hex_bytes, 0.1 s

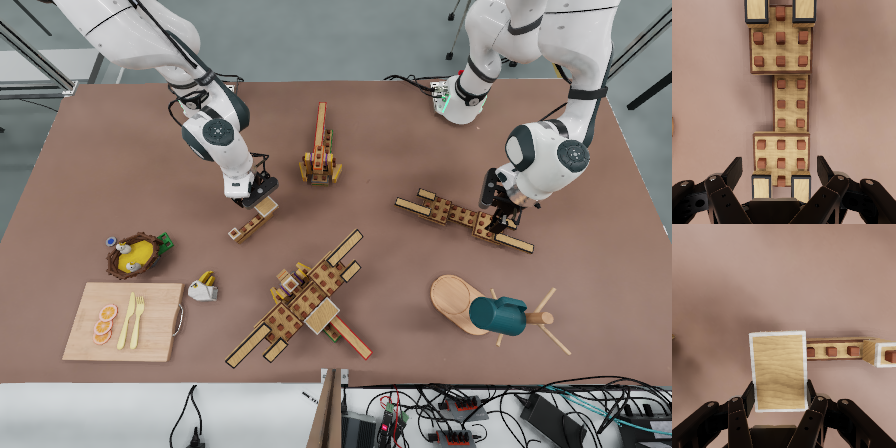R -286 861 408, -2 100 0, -71 -2 -71, 64. L 493 847 327, 1 100 -1, 37 1 93, 89. Camera 939, -2 94 34, 100 2 0

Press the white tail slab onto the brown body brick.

800800800800800800BD9800800800800800800000
